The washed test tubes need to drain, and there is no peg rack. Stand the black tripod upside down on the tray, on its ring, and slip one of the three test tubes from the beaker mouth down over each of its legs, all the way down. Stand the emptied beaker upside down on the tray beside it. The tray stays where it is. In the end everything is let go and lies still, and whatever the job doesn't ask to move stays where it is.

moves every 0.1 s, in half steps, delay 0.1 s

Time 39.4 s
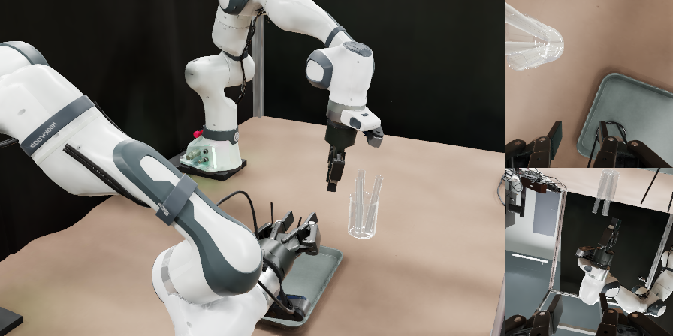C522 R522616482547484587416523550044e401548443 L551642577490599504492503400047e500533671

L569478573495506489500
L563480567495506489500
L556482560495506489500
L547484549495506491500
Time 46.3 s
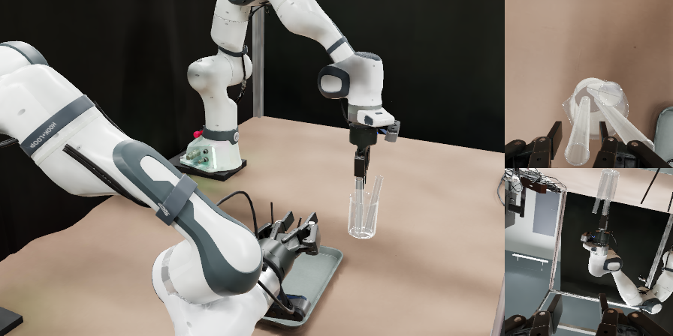C522 R522616482547484587416523550044e401548443 L574655603501599490469491405045e502528682

L500498502500500500460
L500498500500500500472
L500498500500500500479
L500498500500500500479
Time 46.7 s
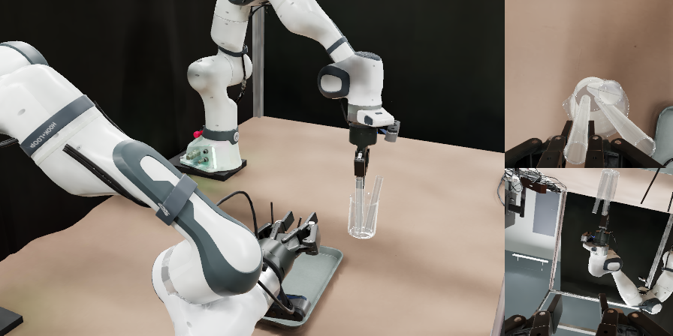C522 R522616482547484587416523550044e401548443 L574655603501600490469491405021e502528682

L500498500500500500479
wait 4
L502482498
L503466494
L503440490
L505422488
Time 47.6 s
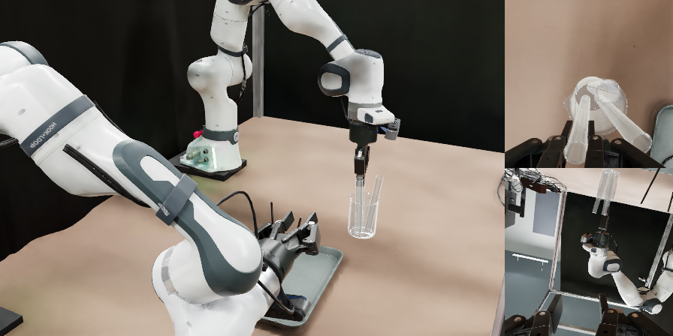C522 R522616482547484587416523550044e401548443 L574652603500600490469491405021e501527684

L503410490
L503406492
L501406494
L500408496
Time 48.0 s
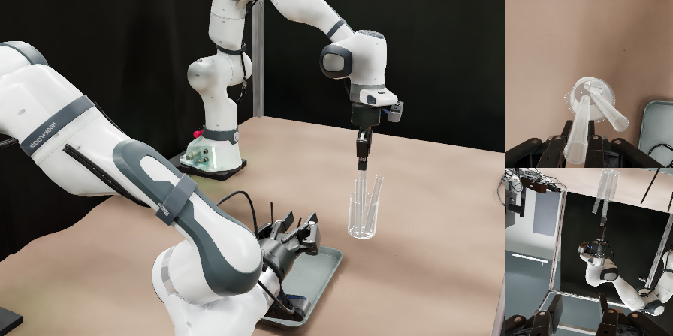C522 R522616482547484587416523550044e401548443 L574638602500600490468491406021e497524687

L498414484494498499490
L495420473486496499490
L487438450472496497490
L480454436460498498490
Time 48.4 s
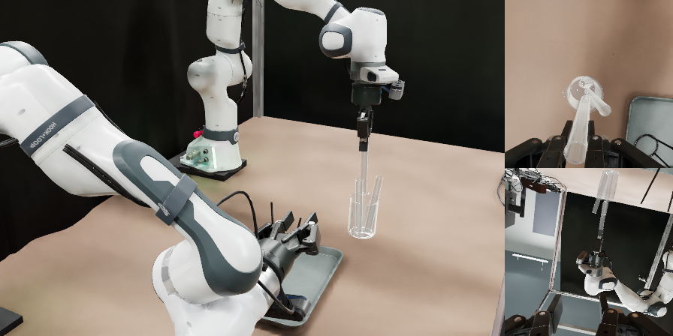C522 R522616482547484587416523550044e401548443 L572624598501599484469485406021e493522691

L478470425452500495490
L476484425448498495490
L473492429448498493490
L473492431450496493490
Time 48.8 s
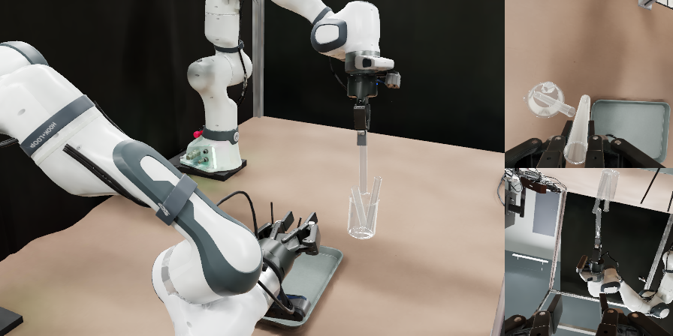C522 R522616482547484587416523550044e401548443 L568619584501591458468460414021e489520692

R518494516484498494508 L473490433451496491490
R539488532471494489508 L475486433451496491490
R558482544459490484508 L475486431451496491490
R569474555452488479500 L475486431453496491490
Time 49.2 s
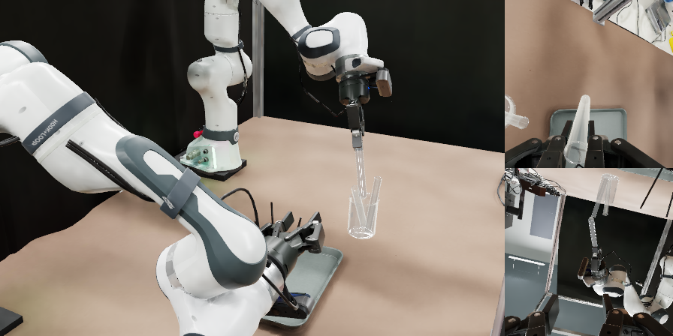C522 R525616484545491589416529546052e402548445 L563615572502575433468438429021e487520692

R572474560450488477500 L477488429455496491490
R570476559450488477500 L481492426454496493490
R568480557450488477500 L486496422454496493490
R567482553450488477500 L490498417454496493490
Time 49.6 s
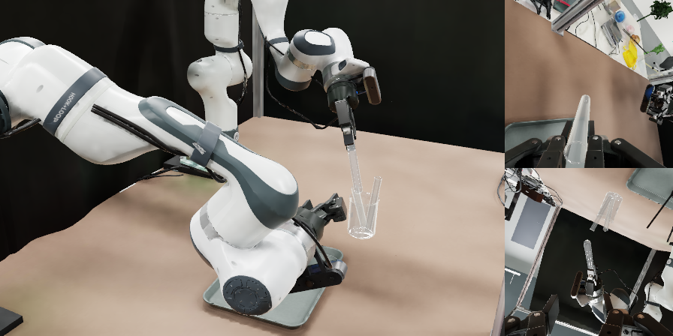C522 R535612493539509592417546531052e405547450 L556610561504553415466421449021e487521690

R569484549450488477500 L493500411454496495490
R569484549450488477500 L493502409454496497490
R569490555458488480500 L491504409454496497490
R566498559463490484500 L491506413456498497490
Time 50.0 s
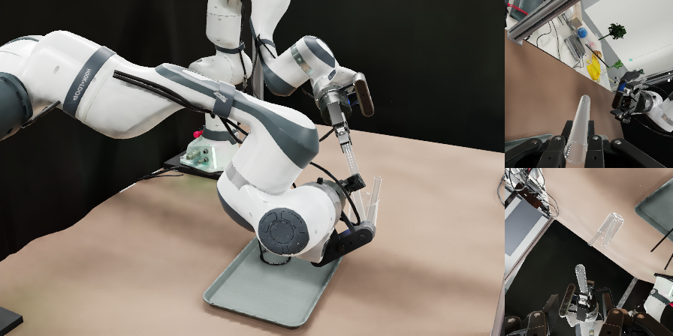C522 R543608500536527589422561513052e408548457 L551606548506527404464411473021e491523686

R553508548477494490500 L496516437470498499490
R545520547486496495500 L504524462486498501490
R538528544494498497500 L510528481
R532530541 L511524489
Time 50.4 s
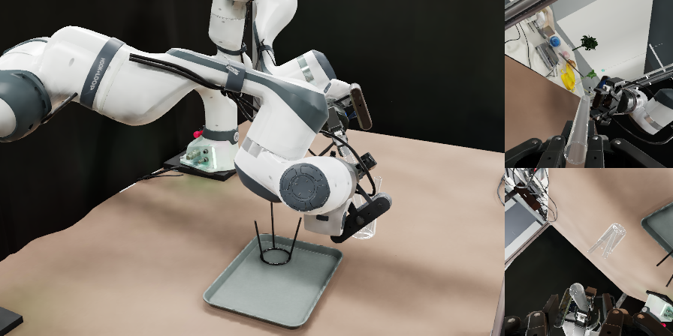C522 R549608507536534587424565505052e411550461 L550605541506513401462409486021e495525682

R530528539 L509522493
R526522537 L507524495
R525518535 L506522497
R523514533 L504516498
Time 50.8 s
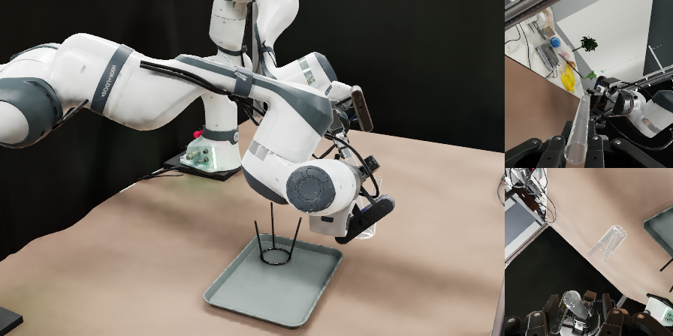C522 R551611511536535587424565505052e413552463 L551607541507513401463408485021e496526681

R521514530 L502508498
R519514530
R519516530
R517514526 L496498502
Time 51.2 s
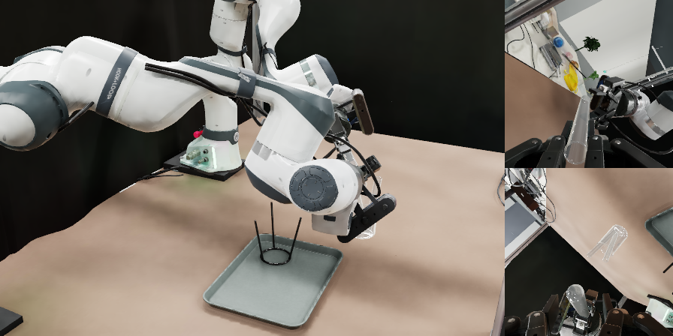C522 R552612513536535587424565505052e414553464 L551608540507514401463408484021e497526681

R516512522 L496498502
R514508518
R512508515
R512506515
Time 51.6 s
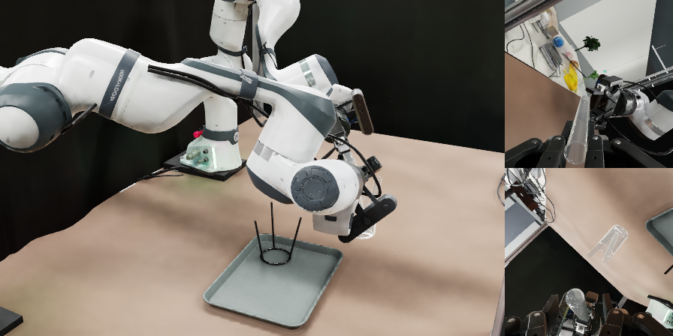C522 R553612514536535587424565505052e415555464 L551608540507514401463408484021e497526681

R511508513500498500460
R509508509500498500460
R506506503500498500460
R500502498500500500465
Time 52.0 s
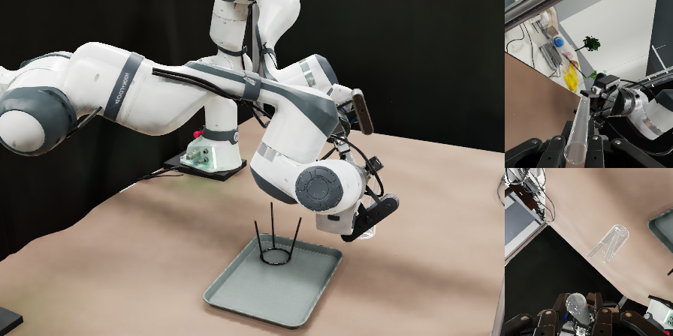C522 R555613517535535587425565504021e416556465 L551608540507515401463408484021e497526681

R496500498500500500480 L500496502
R494498495500500500480 L500494502
R494498495500500500480 L500494502
R494498495 L500496502
R494498495 L500494502
R494498495 L500494502
R494498495 L500496502
R494498495 L500496502
R494498497 L500496502
R496500498 L500496502
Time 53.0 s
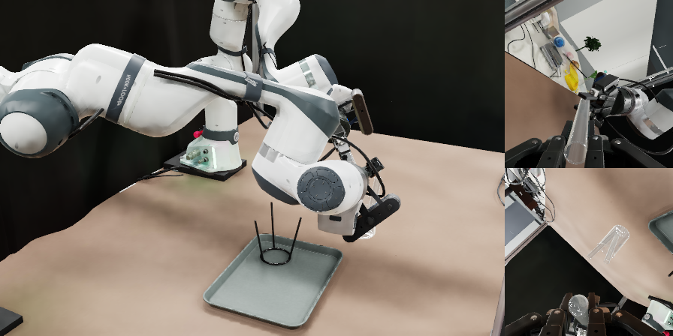C522 R555613517535535587425566504020e416557465 L551608540507515401463408484021e496526681

R496500498
R496502498
R496502498
R496504498
R496504498
R496504498 L500500502500500500525
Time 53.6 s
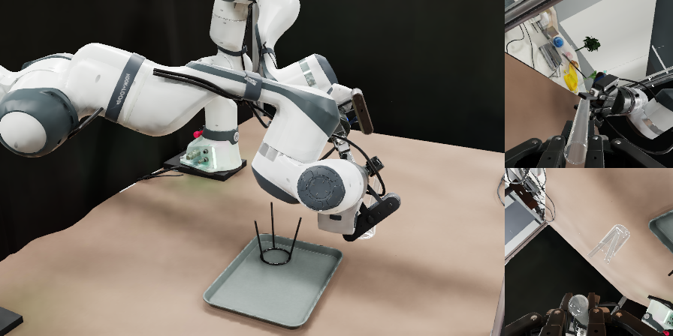C522 R555612516535535587425566504020e416556465 L551608540507514401463408484021e496526681

R496504498 L500500502500500500525
R496504498 L500500502500500500525
R498500504 L500504504502500500516
R499490514 L498510502
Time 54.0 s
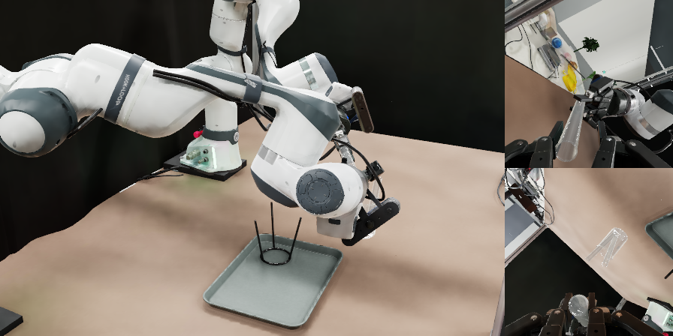C522 R554615514535536586424565504020e416556465 L551606540507514401463409485046e496526681

R498486516 L498512500
R501486514 L500510500
R501490510 L500508498
R502496504 L500506498
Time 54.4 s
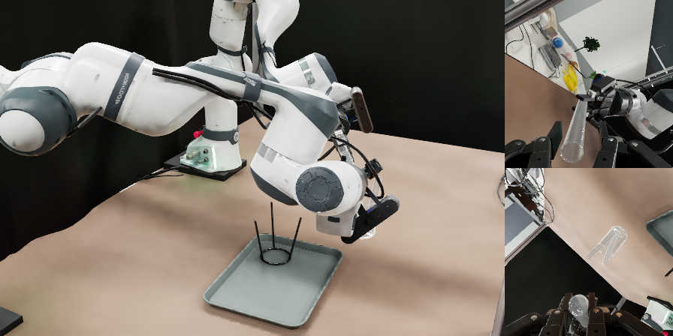C522 R554613516535535587424565504020e416556465 L551607541507514401463409484047e496526681

L500504496
L500504496
L500504496
L500502518
R504500498 L498498540
L495492566
L491482588
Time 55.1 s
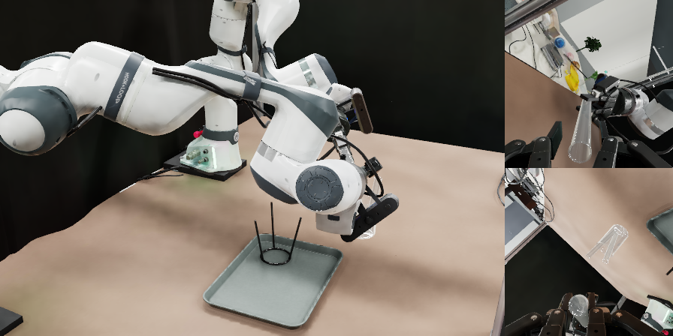C522 R554613516535535587424565504020e416556465 L552609543508515402463409483047e495525683

R497502510484496496490 L486478593510502501500
R492502521469490493490 L484478593522502500500
R485504533455486491490 L485486583536502500500
R482502542445484490490 L490492575544502499500
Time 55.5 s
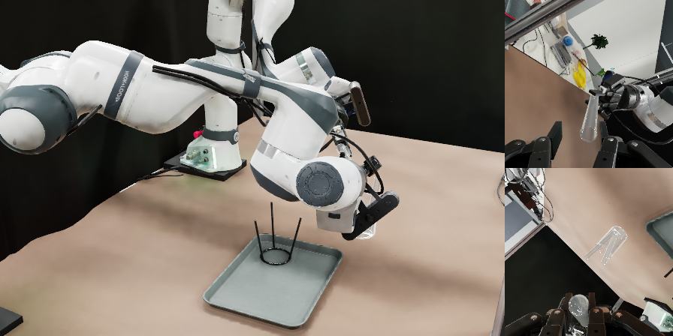C522 R553613518533540585426567497020e415554467 L552608556507525404463411474047e489522689

R481500544441486490490 L495504568548502499500
R480502540439486492490 L496516558548502499500
R478506534439488492490 L499528550550502499500
R477508530440488494490 L501536546550500499500
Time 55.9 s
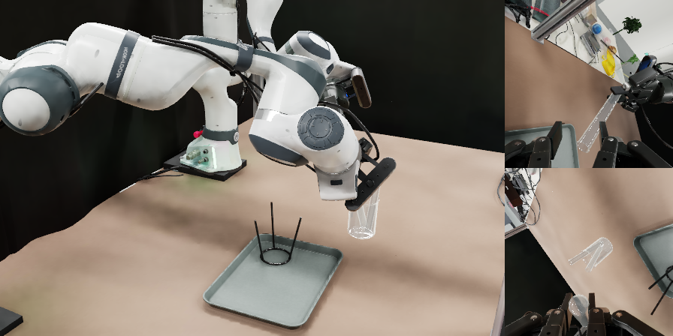C522 R551612526530559575433569472020e413550475 L553610566506550414462421452047e484519693

R477508526440490494490 L504540543550500499500
R477508524441490492490 L504540541548500499500
R479506524441490492490 L504542541548500499500
R479504526441490492490 L506542543548500499500
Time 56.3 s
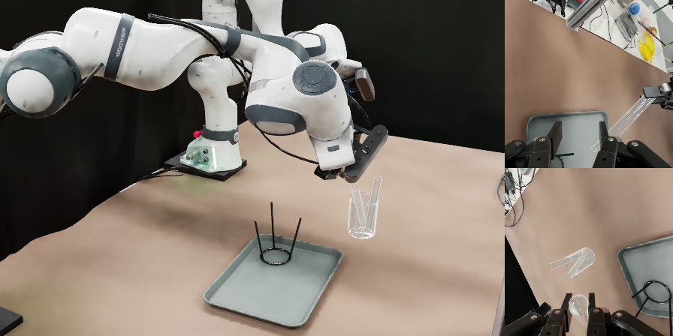C522 R548613531528576559440562449020e410547482 L555617572506572430461438432047e483519694

R479502526441490490490 L511544545550500499500
R481500524441492490490 L515546546550500499500
R483500524443492488490 L517548546552500501500
R483498524443492488490 L520548542550500503500
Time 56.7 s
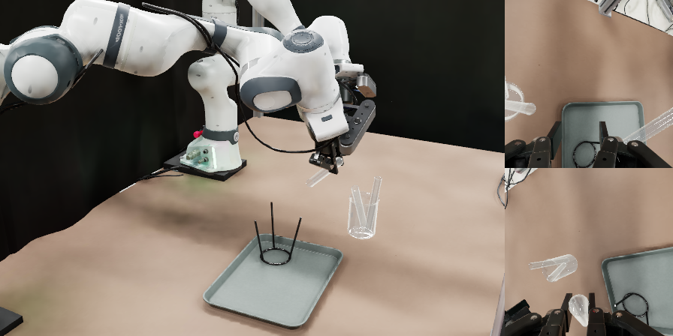C522 R544614537528588539448548430020e408545490 L556623579508588452460459418047e484519694

R486496523443490488490 L525546535550502503500
R486494523441490486490 L529546531550502503500
R488492523441490486490 L531548529552502501500
R487488525441492486490 L529548527552500501500
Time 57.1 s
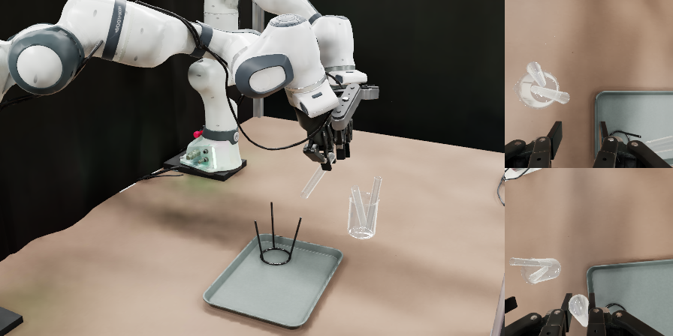C522 R541615542532593517457530415020e405545498 L558629587508597477459482410047e488521691

R492488515457496490490 L523536510538500502500
R497486512461496490490 L519532506534500501500
R502486504463498490490 L519530508532500501500
R504486502461498490490 L519528512532500501500
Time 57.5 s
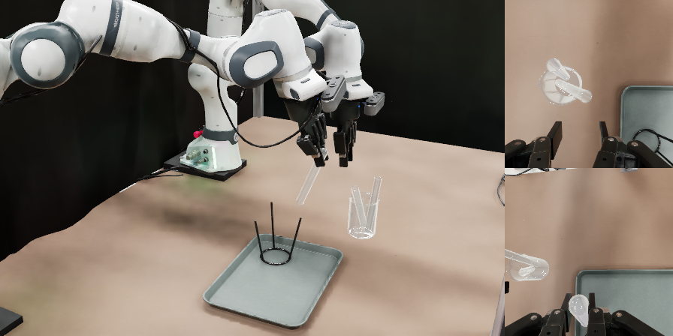C522 R539615547535594502463516408020e403544503 L561634591508600496459500409047e493523686

R506486505469500491490 L516520506524500500500
R509492507473502491490 L512514497516500500500
R514498505477502490490 L509508493510500499500
R516502502477504490490 L507504493506500501500
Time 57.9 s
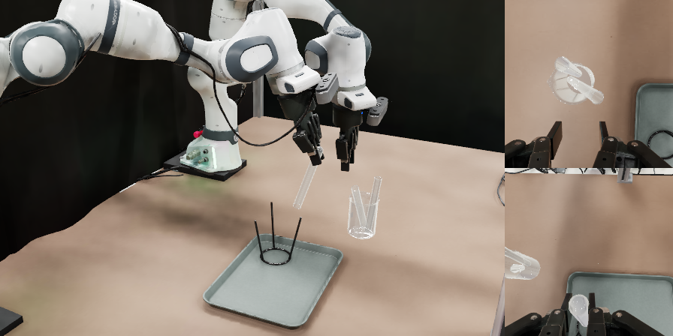C522 R537615548536593494466507406020e401545506 L562637593508600505460508409047e496525683

R516506504477504490490 L505500494
R514506505477502490490 L505500494
R514504505479502490490 L505502494
R516498504483504490490 L503504494
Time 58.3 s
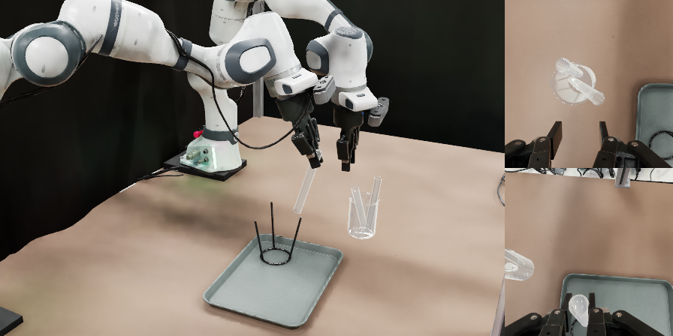C522 R536618549538592489468501405020e401545508 L562636593508600506460509409047e497526682

R516492500487506491490 L500504496
R518488498489506491490
R519486496489506491490
R518486498489506491490
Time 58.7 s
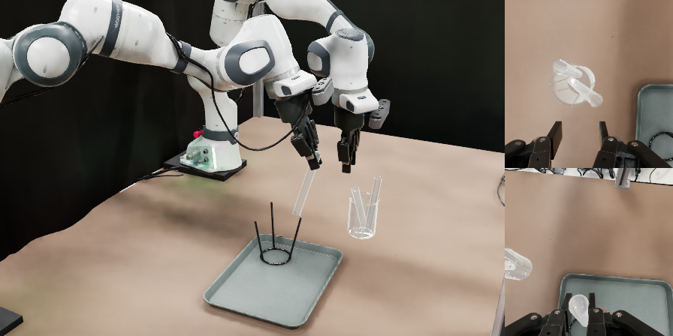C522 R536619549538592488468500405020e401546509 L563637592507599507459509409047e498526681

R518486498489506491490
R516488502491504493490
R512494503494502495490
R508498501
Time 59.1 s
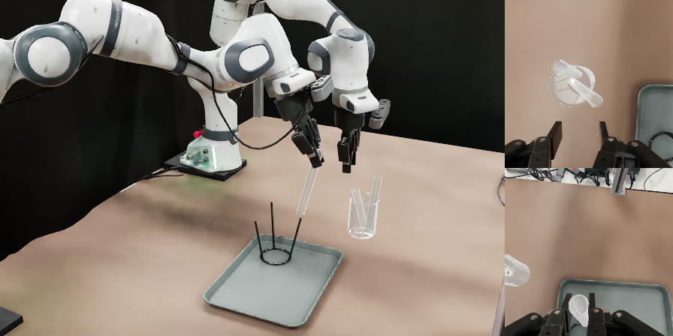C522 R538617549541590483466498406020e401547510 L563637592507599507459509409047e498526681

R506500499
R502500496
hold
hold
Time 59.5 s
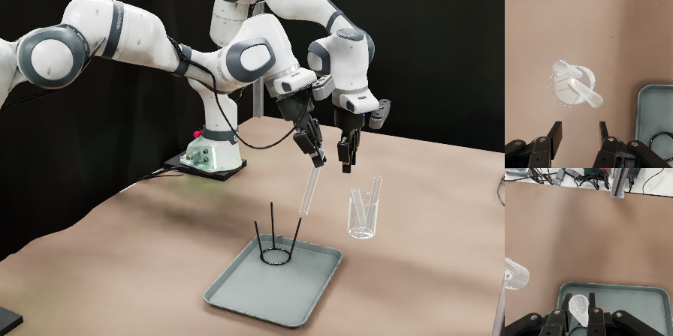C522 R539617549541589482466497406020e402548511 L563637592507599507459509409047e498526681

hold
hold
hold
hold
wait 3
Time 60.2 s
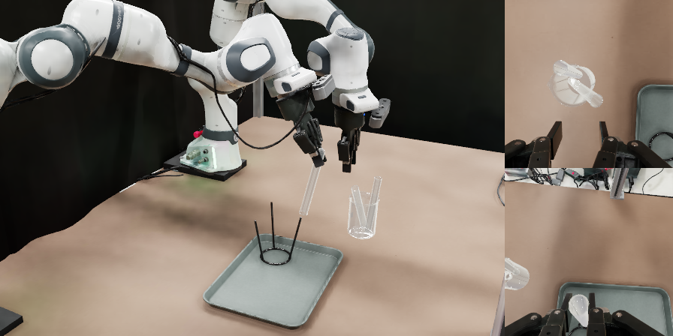C522 R539617549541589482466497406020e402548511 L563637592508599507460509409047e497526681

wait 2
R497502508 L500506500500518502500
R496504518 L500508496500534504500
R496508524500500500490 L503510494499550506500
R497512528 L505512490497556508500
R498518524498502496490 L505514486495560510500
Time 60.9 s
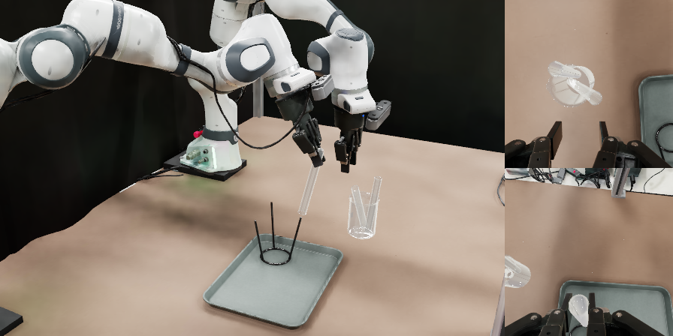C522 R538617551541590483466498406020e402548511 L563637592507599507444510418047e498526682

R500524520 L506518483495560512500
R500522516 L504520480493560511500
R503516512 L502522476493560513500
R505510509 L501524472492560515500
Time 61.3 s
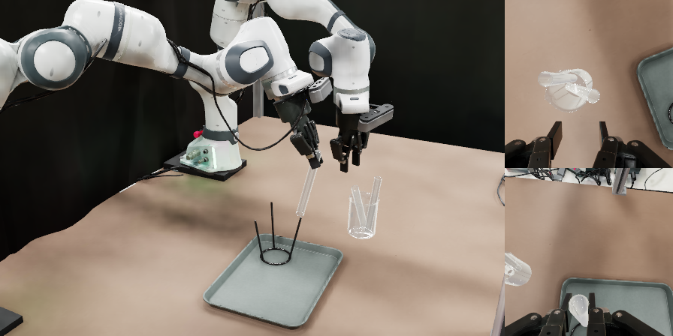C522 R537620553541590482465497406020e402549512 L564638593506600506422509438047e499527682

R505506507 L501526470492558515500
R505504507 L501524466492558517500
R505504507 L502522464490558517500
R504506504 L502520462490558519500
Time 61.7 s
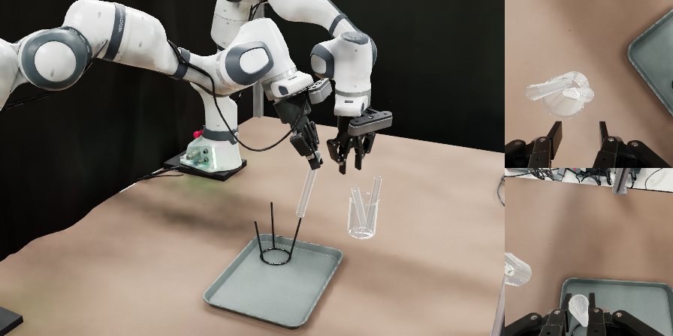C522 R537620553541589482465497406020e402549512 L564640593504600506407506463047e500527682

R502506502 L504520460490558519500
L504520460490558519500
L502520460492558519500
L500520462492558519500
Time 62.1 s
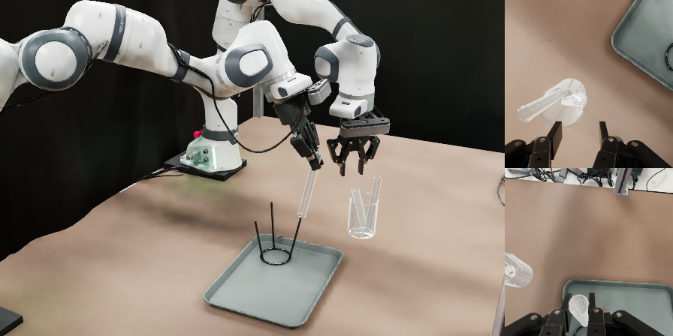C522 R538621554543589482465497406020e402549513 L565642592501600505400502491047e503529681

L500518464492558519500
L501518466492558519500
L501516466494558521500
L501518468494558521500
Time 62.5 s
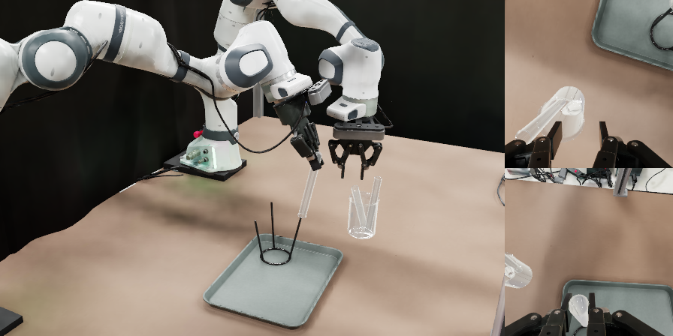C522 R538621553543589482465497406020e402549513 L565644590498600506402497520047e506531680

L503518466494558519500
L503520466492558519500
L505520468492558519500
L507520473494558517500
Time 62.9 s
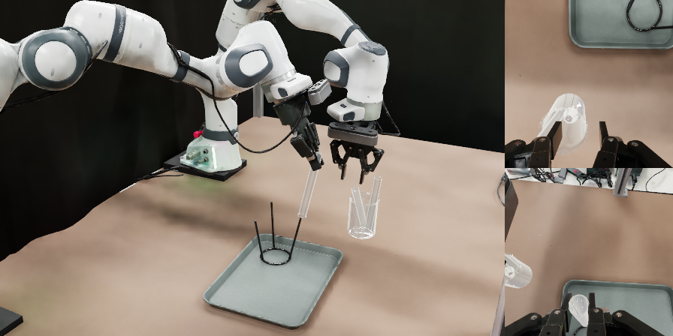C522 R538621553543589482465497406020e402549513 L565646589493600507412491546047e510533679

L509520475494558517500
L511520475494560516500
L512520477495560514500
L514530481495552514500
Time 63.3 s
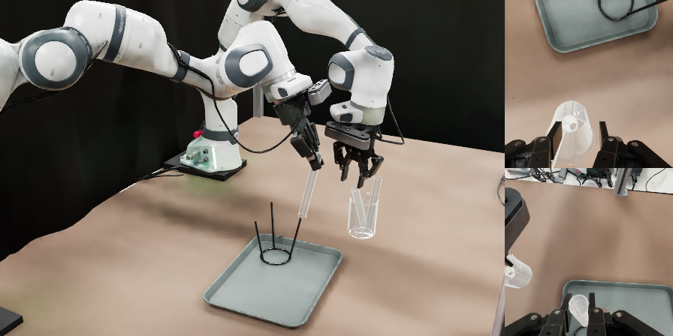C522 R538621553543589482465497406020e402549513 L565647588490599509429486569047e513536678

L516538486495542512500
L515544489495528510500
L515546491495518508500
L515542488495510508500
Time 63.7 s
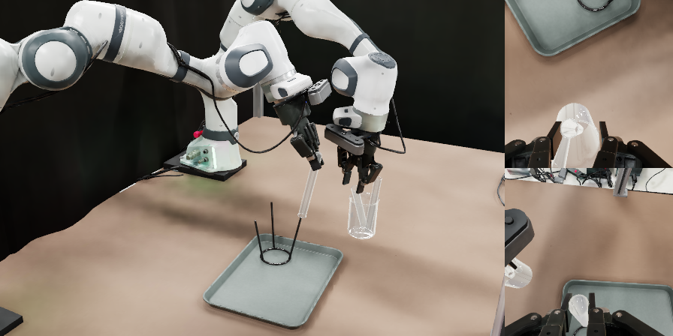C522 R538621553543589482465497406020e402549513 L566652590488599512441484579047e516538677

L514536485493508505500
L514528481491506505500
L514524481492506503500
L514524483492506503500
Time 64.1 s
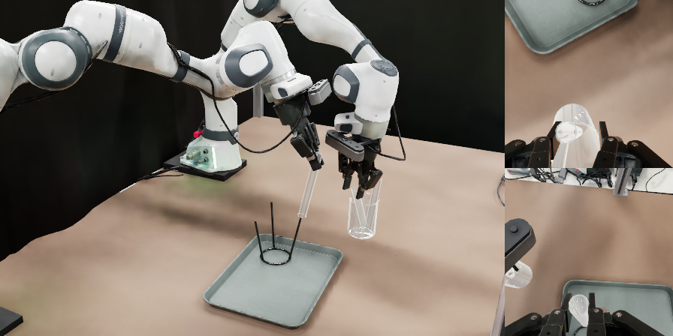C522 R538621553543589482465497406020e402549513 L566655590487599512441483579047e517540676

L513528487494506503500
L513530487494506503500
L511526487494506503500
L510522485494506503500
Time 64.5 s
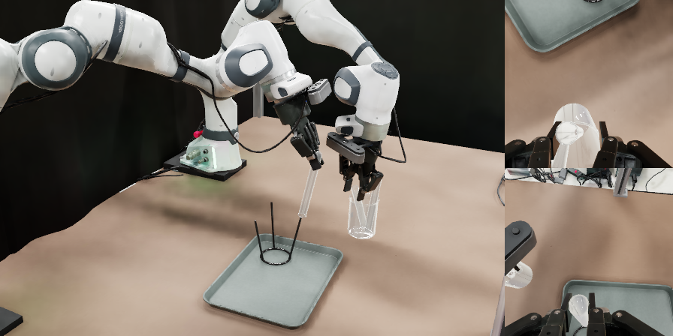C522 R538620553543589482465497406020e402549513 L567657591487598512442483579047e518540676

L510516485494506503500
L510514485494506503500
L510514485492506503500
L510514485492506503500
